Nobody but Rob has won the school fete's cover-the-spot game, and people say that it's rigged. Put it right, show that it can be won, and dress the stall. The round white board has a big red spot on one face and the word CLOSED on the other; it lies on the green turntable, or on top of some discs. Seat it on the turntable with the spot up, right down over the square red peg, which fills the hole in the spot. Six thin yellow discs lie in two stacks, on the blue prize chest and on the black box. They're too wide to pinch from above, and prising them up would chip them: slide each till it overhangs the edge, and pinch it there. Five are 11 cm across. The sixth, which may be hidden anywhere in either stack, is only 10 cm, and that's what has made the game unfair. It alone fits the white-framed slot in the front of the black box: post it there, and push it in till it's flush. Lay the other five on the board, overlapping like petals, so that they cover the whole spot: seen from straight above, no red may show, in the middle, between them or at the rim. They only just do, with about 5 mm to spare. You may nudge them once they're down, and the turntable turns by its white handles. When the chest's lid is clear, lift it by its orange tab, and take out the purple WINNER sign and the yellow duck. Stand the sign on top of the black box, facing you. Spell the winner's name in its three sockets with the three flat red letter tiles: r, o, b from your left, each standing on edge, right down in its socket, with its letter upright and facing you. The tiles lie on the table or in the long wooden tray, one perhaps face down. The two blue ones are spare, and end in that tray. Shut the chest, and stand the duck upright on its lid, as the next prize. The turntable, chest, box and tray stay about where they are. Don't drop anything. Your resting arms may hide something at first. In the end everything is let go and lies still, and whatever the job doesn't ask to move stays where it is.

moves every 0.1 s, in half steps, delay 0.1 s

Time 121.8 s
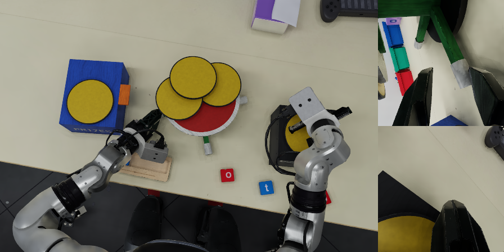C576 R573687311508566574575447539000e558674238 L484706307554546570472589463036e426671244

L498490511
L500490510
L500490510
L500490510
L499492508
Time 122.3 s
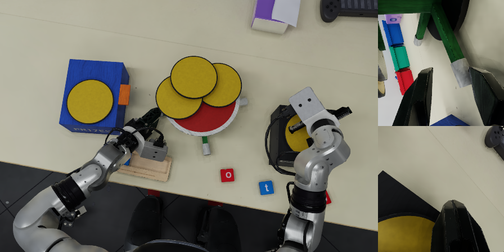C576 R573687311508566574575447539000e558674238 L484706308554546570472589463036e426671244

L499494504
L500496502
hold
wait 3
R502512500 L499492482
R502522498 L496486464
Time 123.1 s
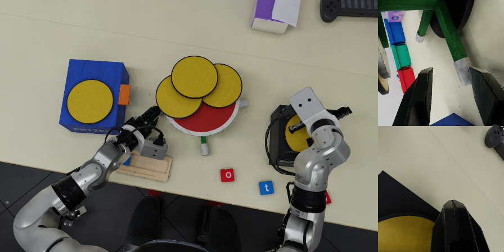C576 R573687311508567574575447539000e558674238 L484705309554545571472589464036e426671244

R502520498 L479472451498498500500
R504514497 L463460450
R504506497 L460456456498496498500
R502506487 L467452484492484489500
R500506476 L468446512487472482500
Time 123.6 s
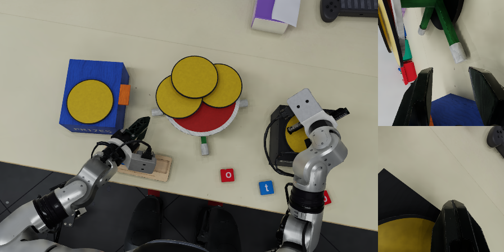C576 R573690311508566574575446539000e558676237 L477698300551546572474589462036e419665237

R500504467 L461446529482464479494
R502504463 L455452532480462479494
R503506461 L453452535480462479491
R503506459 L451452535480462479494
R505506459 L450460537480462479492
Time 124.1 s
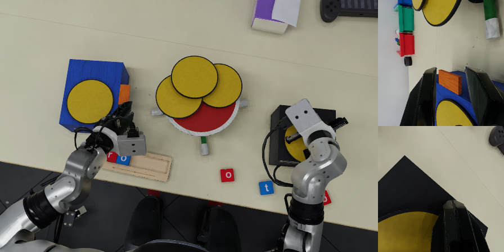C576 R571689305507565576575446539000e558678233 L469685307539547579499586449028e419662238

R505508459 L450468537478462480495
R507508470 L448486538478462480492
R509508482 L447498536478460480494
R510508488 L447512536478460480492
R510510490 L447518536478458480495
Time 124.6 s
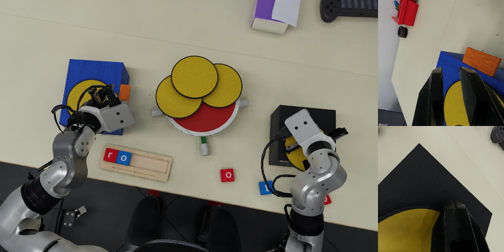C576 R570689301507565576575447539000e559680228 L461678316525552581528577442016e422662245

R511488496501500492500 L447528536476460480494
R513468502507496484500 L447532536476460482500
R505470473513494481500 L453532531479464483500
R496478444515492481500 L460528524481470487500
R496482423517492481500 L465524520484474489500
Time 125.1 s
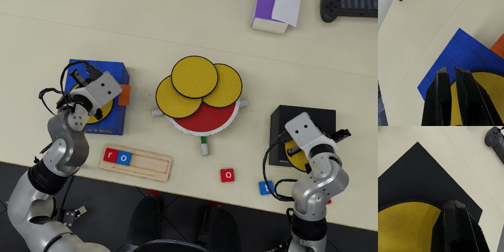C576 R571687297509563578570441540000e560680225 L452681324511561579555563444008e426663252

R499478449515494483500 L476518512488482492500
R497478450516494485500 L481524518491486494493
R493484438516494485500 L482528526493488495493
R492488422517492483500 L482530536493488495500
R493482448514492487500 L484522525496492499500
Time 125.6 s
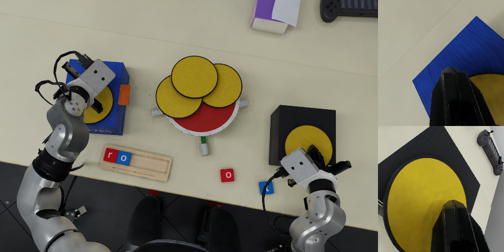C576 R570685282513554583561430537000e558683207 L448685329506566575566554448000e430663255

R492484457519490482500 L486512513
R493490452522488478500 L492504503
R492498445526484473500 L496502501
R490490455529482468500
R489494459529482468500
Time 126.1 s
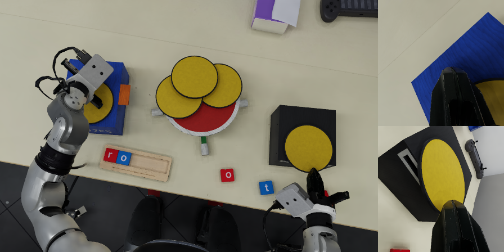C576 R570684271514540591545416530000e550682188 L446687331504567574568553449000e431663257

R491498459527482471500
R493500471519488480500
R496506476517488481514e478490482
R498512478520490476507
R500518480511492482500
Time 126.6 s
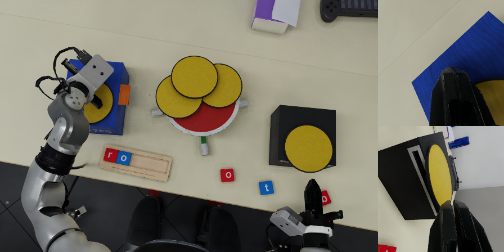C576 R568683265509519598526405516006e544677178 L446687331504567574567553449000e431663257

R499522486511492482504
R500520490513492481507
R500522490513492481505
R499522492511492484509
R501522492512492486509
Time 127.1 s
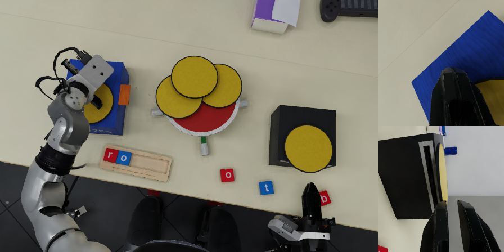C576 R568686264505506600509401506013e543678179 L446688331504567574567553449000e431663257

R501524492511492484505
R501520492508494486500
R501514492503496493500
R499510492
R501506494
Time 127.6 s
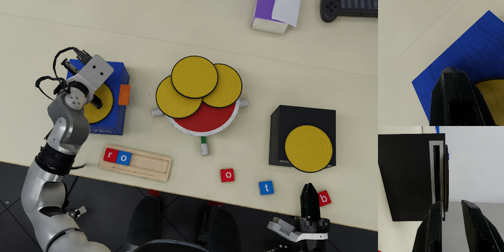C576 R568689264500498600499400498020e544680181 L446687331504567574567553449000e431663257

R501504494
R501504494
R501504492
R501504494
R499502496
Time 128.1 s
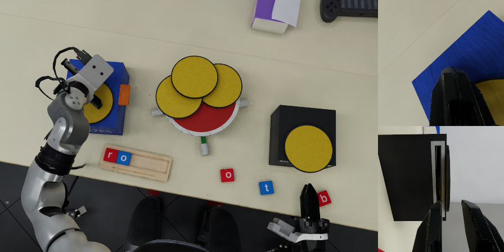C576 R568689263500499600499400499020e544679181 L446687331504567574567553449000e431663257

hold
hold
hold
hold
hold
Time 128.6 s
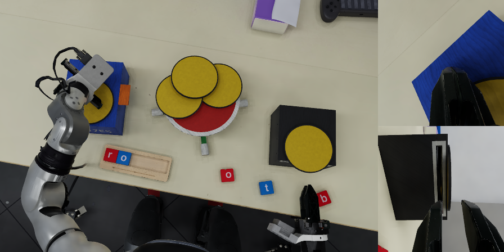C576 R568689263500499600500400499020e544679181 L446687331504567574567553449000e431663257

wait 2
R503500516
R505500528
R508500531
R507502527
R506504523498500500494
R504502520500500500494
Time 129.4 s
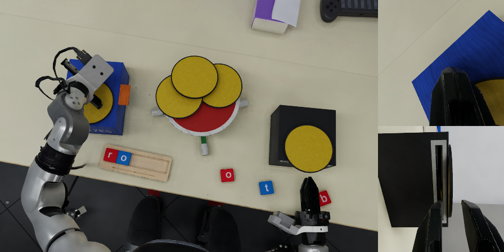C576 R569690268500499600500400499019e546681184 L446687331504567574567553449000e431663257

R503500518
R503500518
R502500520
R503500516
R502500510
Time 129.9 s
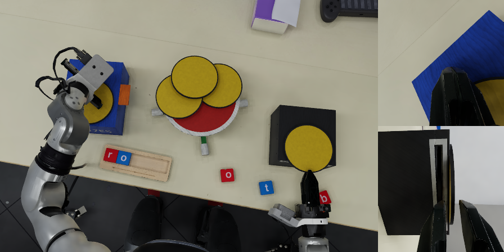C576 R569690271500499600501400499015e547683186 L446687331504567574567553449000e431663257

R501500504
R501500504500500498486
R501498504500500498486
hold
hold
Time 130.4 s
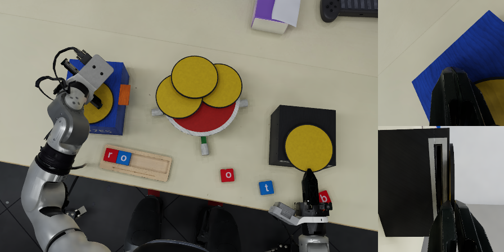C576 R569690272500499600501400499003e547683187 L446687331504567574567553449000e431663257

hold
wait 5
R487486498502496502498
R475470496502492502498
R451464511507482503498
R436466526509476506498
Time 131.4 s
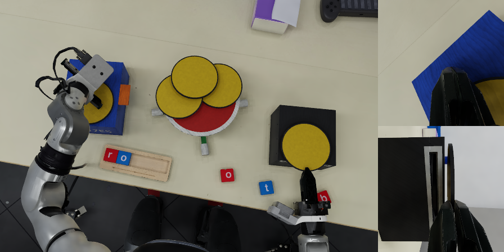C576 R567687273497500600500400500003e547683187 L446687331504567574567553449000e431663257

R427474535509474506498
R423476536509472506498
R423478536509472506498
R421480536507472507498
R421478536507472505498
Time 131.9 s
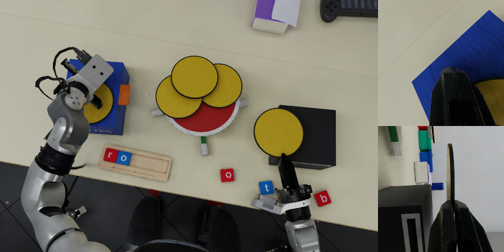C576 R551682280478494597503400494003e548685193 L446687331504567574567553449000e431663257

R421480535507472505498
R423480534507472507498
R423492534507472507498
R429500533505474505498
R436504528505478505498
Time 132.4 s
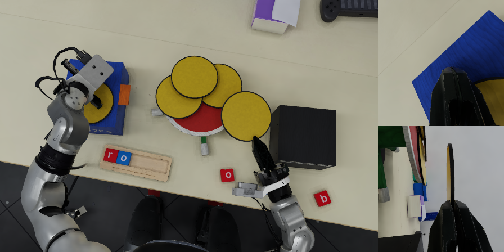C576 R535678289459488590507401490003e549688202 L446687331504567574567553449000e431663257

R451504521505482505498
R464510517503488504498
R474514515503492504498
R478516512503496504498
R482512511503496504498
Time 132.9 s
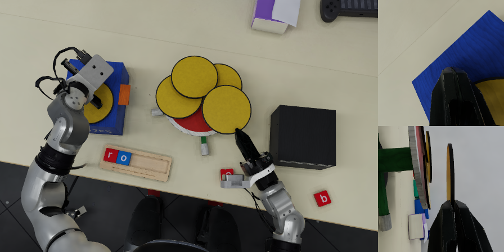C576 R527681293450486586509401489003e548689209 L446687331504567574567553449000e431663257

R483508509
R484506511503496504498
R483506509503496504498
R483504509503496504498
R487502506
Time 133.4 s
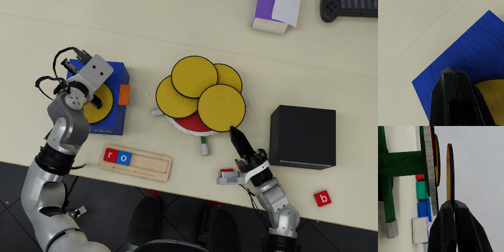C576 R525684295449486585509401490003e548689211 L446687331504567574567553449000e431663257

R489496504
R492494501
R492490501
R492490501
R492492501
R494494501
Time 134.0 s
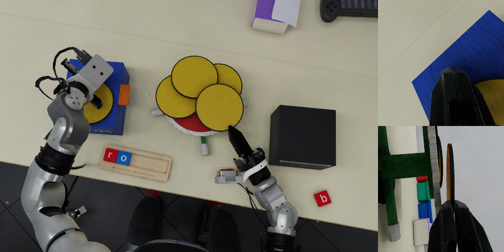C576 R524685296449486585510401489003e547690212 L446687331504567574567553449000e431663257

R496496501
hold
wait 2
R500504500
R502510498
R502512498
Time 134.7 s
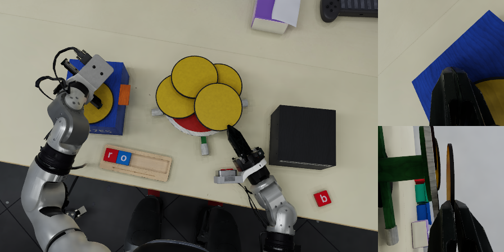C576 R524684296448484584511401488003e547690212 L446687331504567574567553449000e431663257

R502514498
R502518498
R502516498
R502510498
R502506498
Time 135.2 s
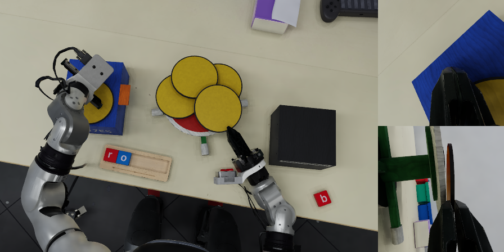C576 R524686296448484584511401488003e547690212 L446687331504567574567553449000e431663257

R502504498500500498518
R502504498500500498518
R502506498500500498513
R502506498
R502506500
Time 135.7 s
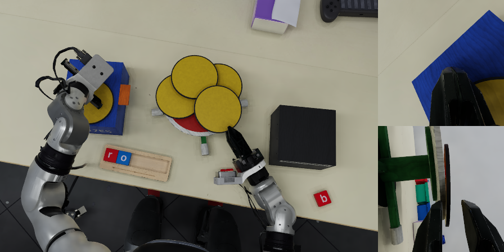C576 R524687296448483584511401487020e547690212 L446687331504567574567553449000e431663257

hold
hold
hold
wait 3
R516504475 L500510502
R532508450 L498520502
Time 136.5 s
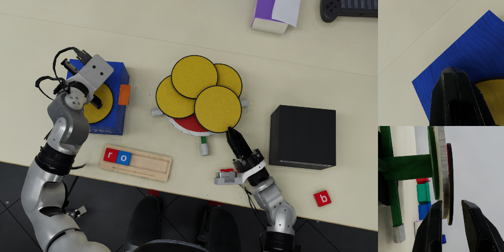C576 R524688295448484584511401488020e547689212 L446688331504567574567553449000e431664257

R530504452 L498520502
R516490477 L502510502
R507488495 L502502502
R506492499 L502504487
R506496499 L502504475
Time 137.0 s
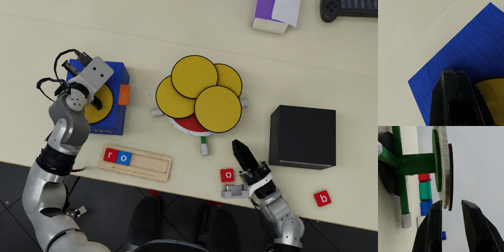C576 R527689288447485584510401488020e549688206 L445690331503566575567554449000e431665256

R506496499 L502504465
R506496499 L501504461
R504496499 L500504457
L502504457
L503504469
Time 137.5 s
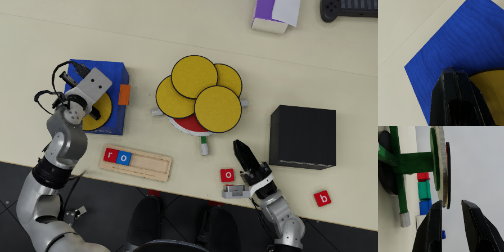C576 R528688288448484584511401488020e549688206 L445690325503565576567555450000e428666251

L503504485
L503506493
L503506495
L502486502503502506500
L503464506510506510500
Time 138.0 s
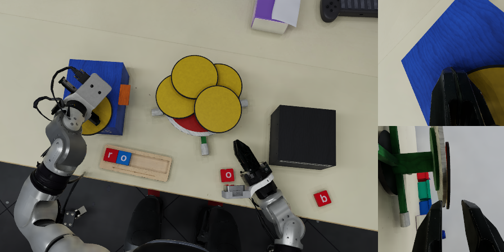C576 R528688288448484584511401488020e549688206 L445689322503566575567555450000e426667249

L503454485522516510500
L503454463529524505500
L505448450536530500500
L512432453542532495500
L512430451542532495500
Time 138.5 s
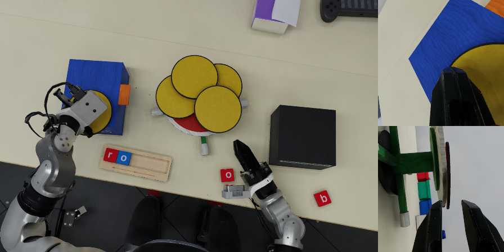C576 R528688288448484584511401488020e549688206 L444685314511556582558564449000e421667238

L512430451542532497500
L508450454540526505514
L506468454539520513506
L501492459537510524500
L501508459536504530500
